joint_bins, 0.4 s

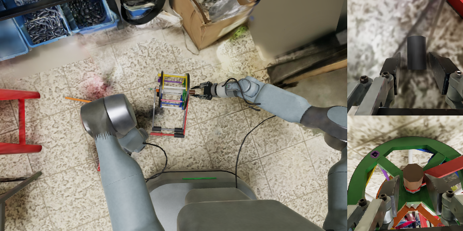R joints -4 63 -82 61 -130 -6 28, 463 12 100, 5 70 -71, -100 8 1, 33. L joints -9 -71 144 -87 64 -23 16, 133 406 17, -31 38 -87, 78 63 0, 35. Camera 293 200 1105, 5 -9 -100, -1 -100 9

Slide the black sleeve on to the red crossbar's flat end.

128 128 128 128 128 128 128 86 130 132 124 130 131 124 129 0
